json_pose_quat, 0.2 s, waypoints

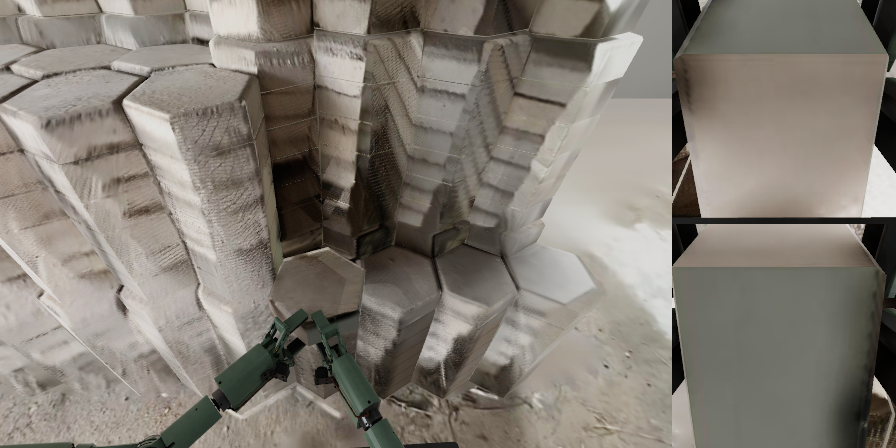R 465 17 551, 89 45 1, -1 0 100, 73. L 467 39 551, 69 -73 0, 0 0 -100, 73. Base. Head -4 42. Camera 103 -7 1151, 75 -4 -66, -5 -100 0
{"right": {"position": [0.465, 0.017, 0.551], "rotation": [0.374, 0.369, 0.598, 0.605], "gripper": 0.073}, "left": {"position": [0.467, 0.039, 0.551], "rotation": [0.263, -0.262, 0.657, -0.656], "gripper": 0.073}, "base": [0.000, 0.000, 0.000], "head": [-0.070, 0.732]}

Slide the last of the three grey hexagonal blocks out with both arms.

{"right": {"position": [0.465, 0.019, 0.550], "rotation": [0.372, 0.372, 0.601, 0.602], "gripper": 0.075}, "left": {"position": [0.467, 0.039, 0.549], "rotation": [0.264, -0.261, 0.658, -0.655], "gripper": 0.075}, "base": [0.000, 0.000, 0.001], "head": [-0.068, 0.731]}
